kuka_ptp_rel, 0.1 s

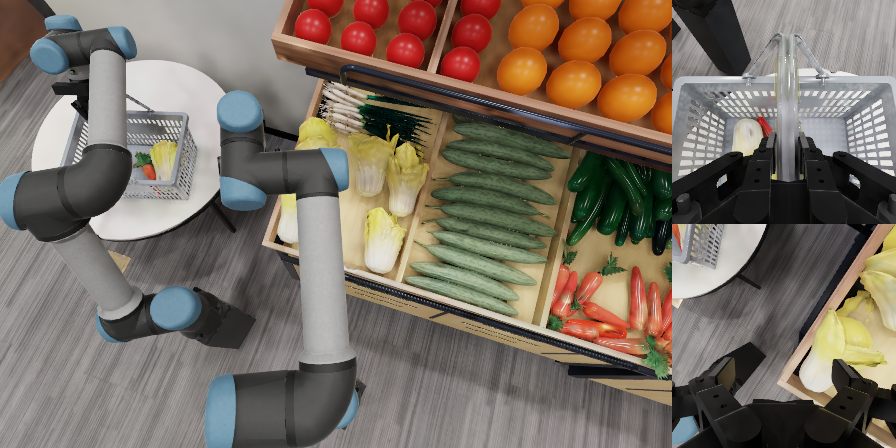R joints -147 -85 72 -82 -83 -8, 368 177 488, 1 15 -99, 65 -75 -10, 85. L joints -140 -59 60 -61 -83 192, 341 743 311, -45 -22 -86, -44 90 0, 17. Camera 94 -199 1331, 29 16 -94, 48 -88 0

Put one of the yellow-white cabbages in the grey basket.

L: PTP_REL {A1 -0.01, A2 -0.03, A3 0.05, A4 -0.05, A5 0.01, A6 0.04}
L: GRIP(46.6)
